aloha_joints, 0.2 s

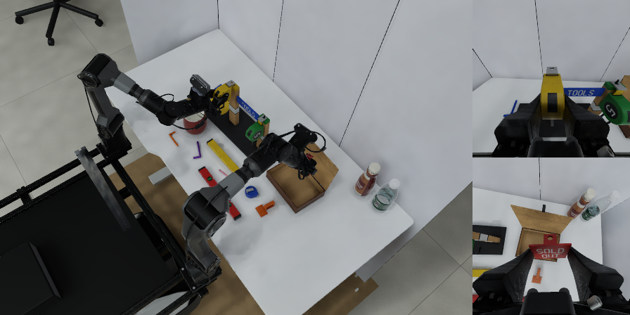R joints 10 88 -83 -9 57 1, 396 -282 224, 55 -6 -83, 12 -98 14, 61. L joints -59 88 -57 -94 -58 68, 348 95 212, 95 6 -32, 7 -100 0, 30. Camera -151 -672 1291, 31 42 -85, 81 -59 0
[-1.030, 1.535, -0.992, -1.639, -1.017, 1.195, 0.30, 0.181, 1.537, -1.445, -0.162, 1.002, 0.022, 0.61]

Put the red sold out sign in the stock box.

[-1.030, 1.535, -0.992, -1.638, -1.017, 1.194, 0.00, 0.185, 1.631, -1.439, -0.109, 1.062, 0.070, 0.20]
